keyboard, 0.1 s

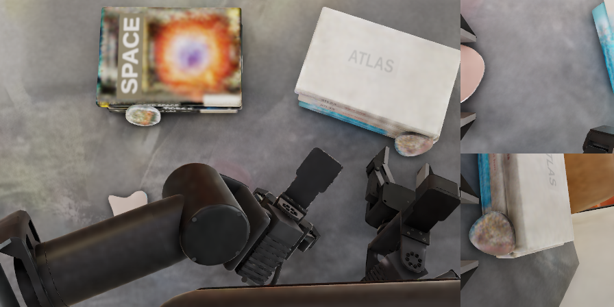R 271 878 183, 26 49 83, 92 12 -36, 62. L 88 902 106, 21 94 27, 79 0 -61, 75. Camera 911, 0 98 22, 100 0 0

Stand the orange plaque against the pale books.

R> x1 L> r1 x28
